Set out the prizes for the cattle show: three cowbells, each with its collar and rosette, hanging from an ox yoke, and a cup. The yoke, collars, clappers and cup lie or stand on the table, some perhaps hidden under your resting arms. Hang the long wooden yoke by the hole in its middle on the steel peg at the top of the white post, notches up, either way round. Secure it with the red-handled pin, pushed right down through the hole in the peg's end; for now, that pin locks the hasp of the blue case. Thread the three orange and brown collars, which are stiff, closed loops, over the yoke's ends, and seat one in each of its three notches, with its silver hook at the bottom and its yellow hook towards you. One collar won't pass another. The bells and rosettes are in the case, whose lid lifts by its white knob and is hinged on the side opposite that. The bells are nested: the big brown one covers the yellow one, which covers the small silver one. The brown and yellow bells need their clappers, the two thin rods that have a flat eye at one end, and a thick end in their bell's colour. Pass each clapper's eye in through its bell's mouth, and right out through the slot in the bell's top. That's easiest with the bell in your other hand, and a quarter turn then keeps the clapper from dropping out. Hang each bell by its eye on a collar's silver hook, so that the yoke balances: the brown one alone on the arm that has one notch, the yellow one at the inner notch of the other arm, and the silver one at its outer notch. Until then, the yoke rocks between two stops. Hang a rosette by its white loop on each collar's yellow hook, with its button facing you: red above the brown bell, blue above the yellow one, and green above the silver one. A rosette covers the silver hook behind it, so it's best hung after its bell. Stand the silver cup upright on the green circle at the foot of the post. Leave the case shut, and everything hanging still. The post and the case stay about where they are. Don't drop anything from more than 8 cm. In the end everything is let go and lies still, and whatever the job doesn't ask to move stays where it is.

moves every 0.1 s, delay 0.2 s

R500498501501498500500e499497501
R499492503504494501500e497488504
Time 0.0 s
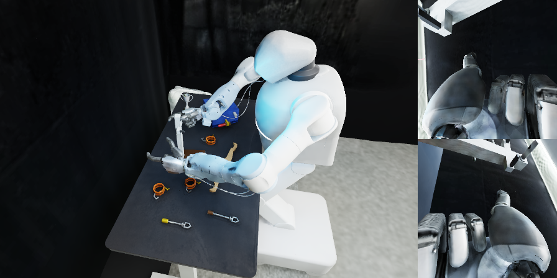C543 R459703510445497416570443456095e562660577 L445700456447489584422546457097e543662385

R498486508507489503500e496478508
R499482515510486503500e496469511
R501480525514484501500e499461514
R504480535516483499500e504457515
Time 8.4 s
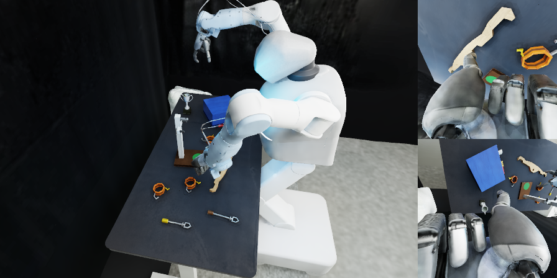C543 R497655598541590489557465426095e577589576 L504730448512599512407506537097e531609397

L532500523512501499500e497511500
L526498518509500498500e498509500
L518498512506500499500e499506499
L510499507504500500500e499504500
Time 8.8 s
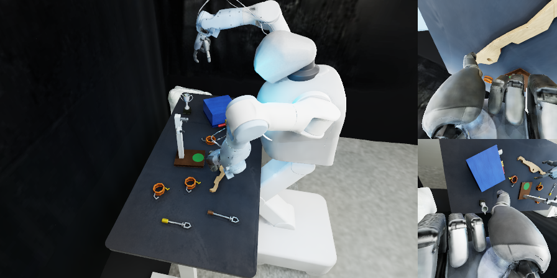C543 R497655598541590489557465426095e577589576 L518730459513595529408501539097e530614397

L504500502e500502500
hold
hold
hold
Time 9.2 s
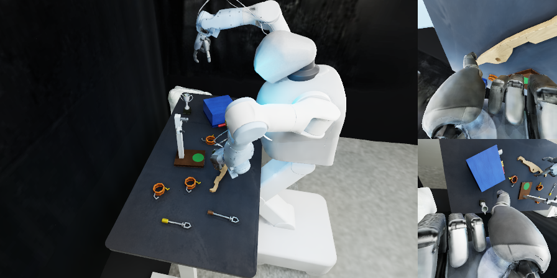C543 R497655598541590489557465426095e577589576 L521730460513594532408500539097e529616397

hold
L500506501500500500473
L500512502500500500473
L500513502500500500492
L500513502e500517492
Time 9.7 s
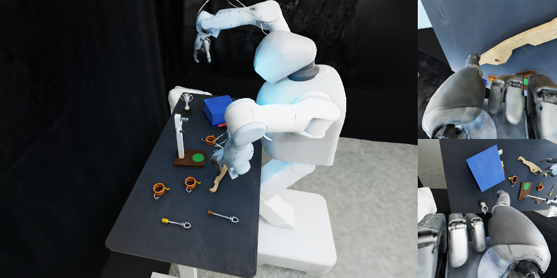C543 R497655598541590489557465426095e577589576 L521733461513594532408500539069e529618397

L500512502e502517489
L500507500
L501505501
L500506501
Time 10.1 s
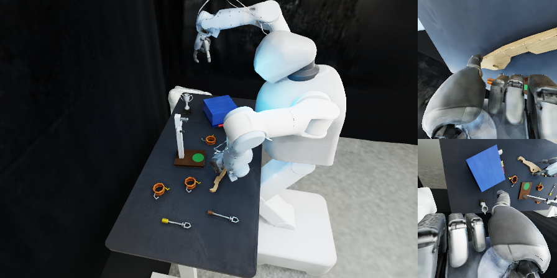C543 R497655598541590489557465426095e577589576 L521737461513594532408500539069e529624396

L500507502e501510494
L501507502e502511493
L501504500500500499460
L500501500500500500460
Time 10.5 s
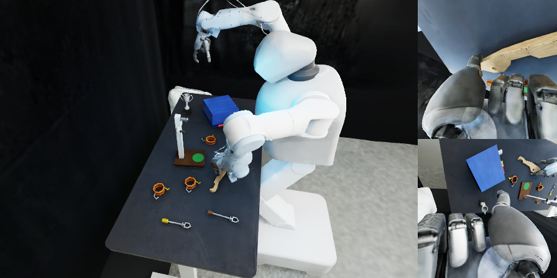C543 R497655598541590489557465426095e577589576 L521740462513594532408500539069e529626395

L499500500500500500460
L500500500500500500460
L500500500500500500460
L500494500
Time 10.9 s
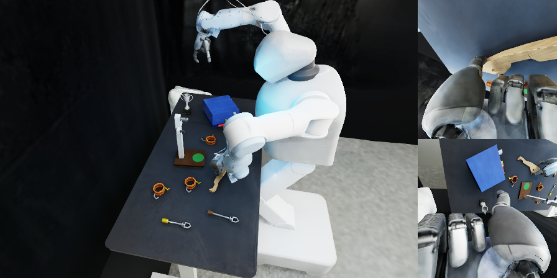C543 R497655598541590489557465426095e577589576 L521740462514594532408500539049e529627394

L500488500
L499489500
L499489499
L499487499
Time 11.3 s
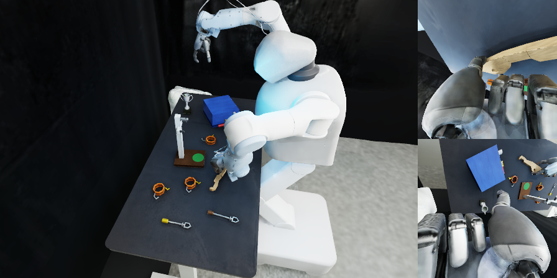C543 R497655598541590489557465426095e577589576 L521737462514594532408500539049e530624393

L499489500
L499495500
Le502501495
Le502502496
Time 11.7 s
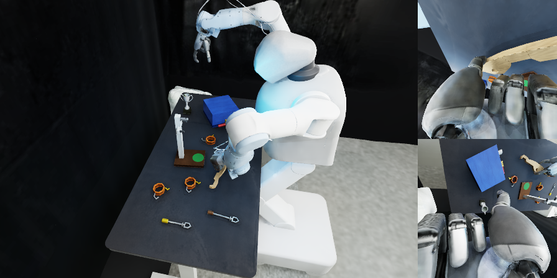C543 R497655598541590489557465426095e577589576 L521733462514594532408500539049e530621392

hold
hold
hold
L501499504e500502499
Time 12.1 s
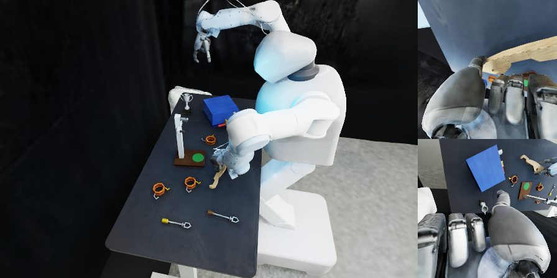C543 R497655598541590489557465426095e577589576 L521733462514594532408500539049e531622390

L505498512503502500490e501508495
L509496522506504501490e503516491
L509493529508504502490e505523487
L506489532509504504490e508528483
L500486529509503507490e512530481
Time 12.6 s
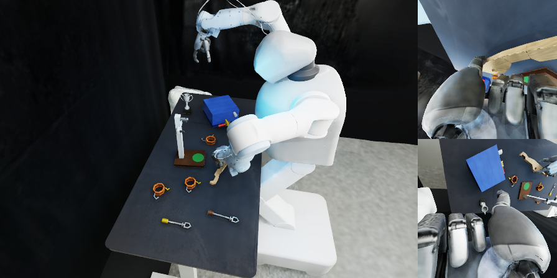C543 R497655598541590489557465426095e577589576 L524731471514591539410495543049e533628387

L492483524509501509490e516531479
L484481516508499511490e519530478
L476482506505496512490e522527478
L470484496503494513490e523524479
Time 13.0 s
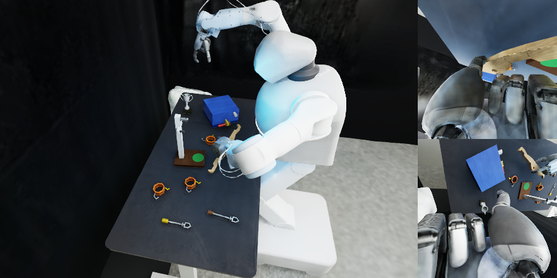C543 R497655598541590489557465426095e577589576 L521723482502586551413476544049e538640379

L469486487501493514490e523519481
L470488481498492513490e522514483
L473491480497493511490e519510486
L480494483498495508490e514507490
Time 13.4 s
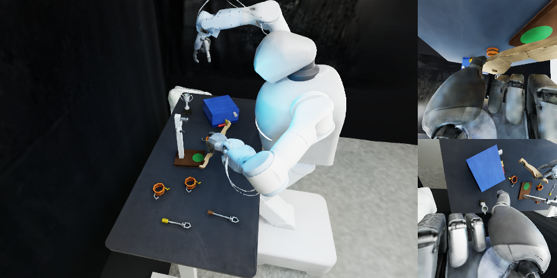C543 R497655598541590489557465426095e577589576 L507716478479583551417457535049e547648371

L488497488498497504490e509503494
L496499495e503501498
hold
hold
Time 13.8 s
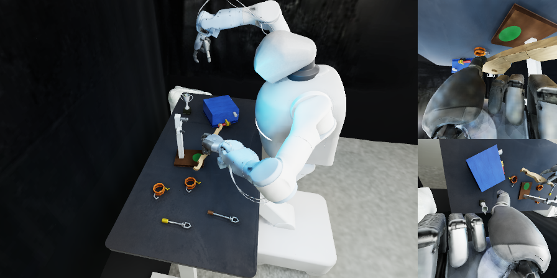C543 R497655598541590489557465426095e577589576 L501714474471583548418452532049e552651368

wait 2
R497504493498500500500e497501499
R488516472494497500500e487503494
R478532445490494499500e475507488
R475547419485492497500e464512483
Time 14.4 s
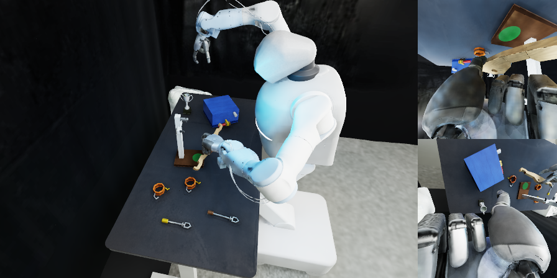C543 R495658593541590486558462428095e573590575 L501714474470583548418452532049e552651368

R480559399480492494500e457519478
R489566385477493492500e455527475
R502568378475495491500e457533473
R516564379475497489500e462537472
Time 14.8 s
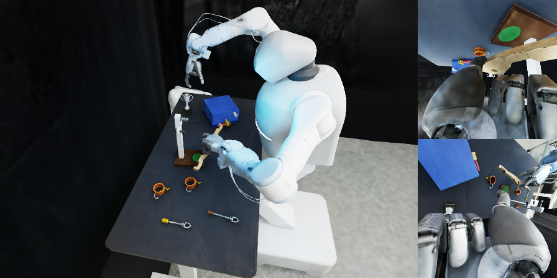C543 R485682550550580465562440449095e558598567 L501714474470583548418452532049e552651368

R525555389477500487500e468539473
R530543405480501487500e475536476
R527530429485502490500e483529482
R518517458491501493500e491518489
